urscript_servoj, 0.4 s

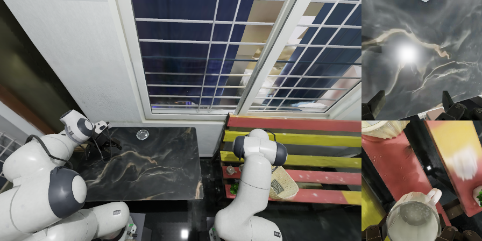R joints -9 50 -18 -115 44 154 56, 463 -574 -131, -4 8 -100, -88 47 8, 70. L joints 17 -13 7 -142 -21 114 30, 384 391 224, -4 -42 -91, 9 -91 41, 87. Camera -47 -20 1081, 64 0 -77, 4 -100 3
servoj([-0.1523, 0.8807, -0.3120, -2.0078, 0.7639, 2.6820, 0.9736]) # right
rq_move(51) # right
servoj([0.3038, -0.2334, 0.1276, -2.4794, -0.3631, 1.9863, 0.5313]) # left
rq_move(1) # left

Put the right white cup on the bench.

servoj([-0.2241, 1.0273, -0.2339, -1.9124, 0.8259, 2.8336, 0.8981]) # right
rq_move(169) # right
servoj([0.3604, -0.2535, 0.1551, -2.4529, -0.1851, 2.0254, 0.5520]) # left
rq_move(0) # left
